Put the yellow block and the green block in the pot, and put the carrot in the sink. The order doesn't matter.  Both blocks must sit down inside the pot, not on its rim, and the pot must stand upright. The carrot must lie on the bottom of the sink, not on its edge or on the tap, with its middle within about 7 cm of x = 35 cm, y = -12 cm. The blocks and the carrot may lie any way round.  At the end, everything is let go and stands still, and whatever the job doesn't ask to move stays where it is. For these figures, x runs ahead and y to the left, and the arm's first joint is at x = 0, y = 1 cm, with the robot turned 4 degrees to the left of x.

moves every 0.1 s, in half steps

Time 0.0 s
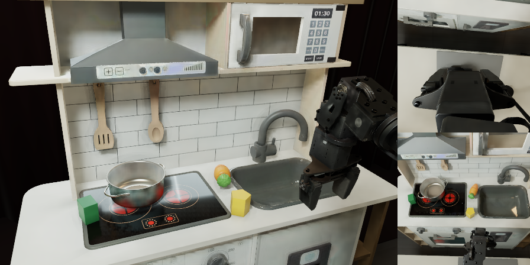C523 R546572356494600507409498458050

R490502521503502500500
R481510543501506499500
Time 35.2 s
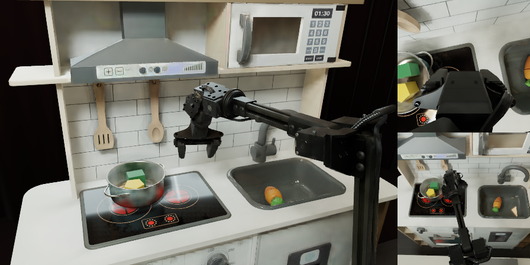C523 R500583413485592537402491483049

R520504503494504497500
R518504504496504496500
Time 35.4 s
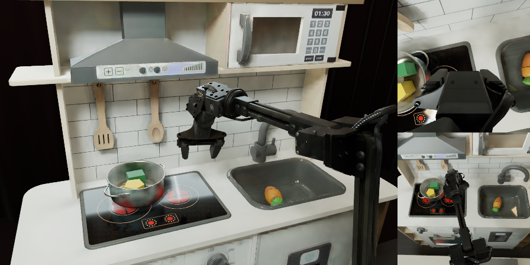C523 R502583413487593535402492484049

R518502504496504496500
R517502505
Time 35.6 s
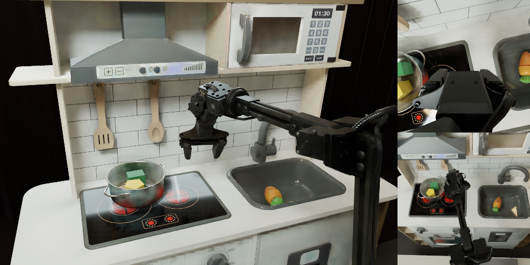C523 R503583414488593534401493485049

R511502505
R506500503
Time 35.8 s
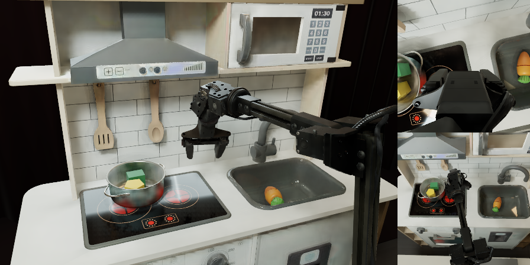C523 R504583414488593534401493485049

hold
hold
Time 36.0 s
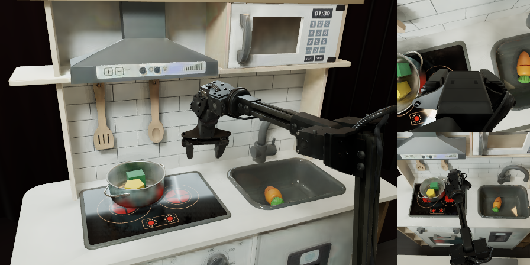C523 R504583414488593534401493485049

hold
hold
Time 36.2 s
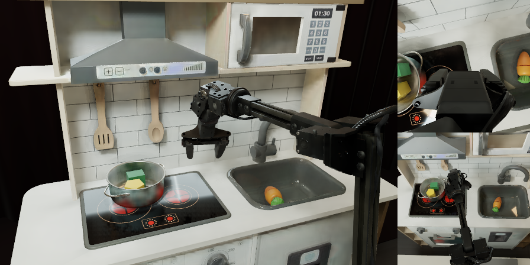C523 R504583414488593534401493485049

hold
hold
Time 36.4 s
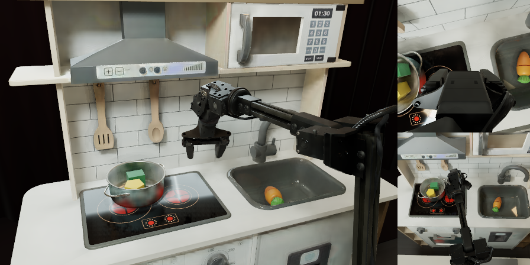C523 R504583414488593534401493486049

hold
hold
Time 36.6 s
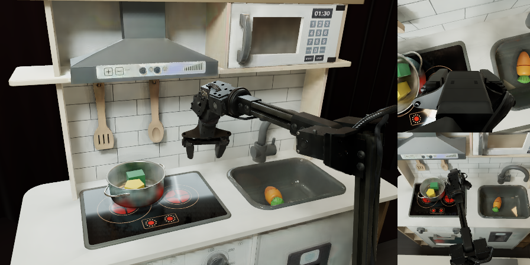C523 R504583414488593534401493486049

hold
hold
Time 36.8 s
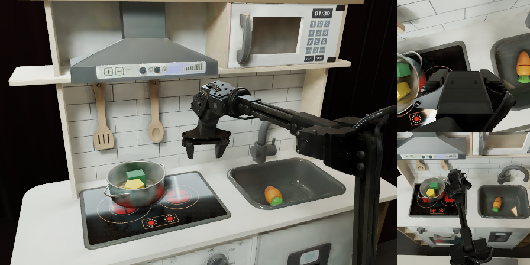C523 R504583414488593534401493486049

hold
hold
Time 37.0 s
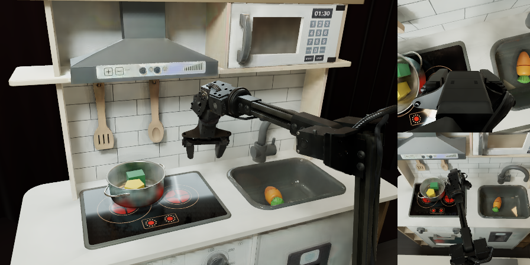C523 R504583414488593534401493486049

done
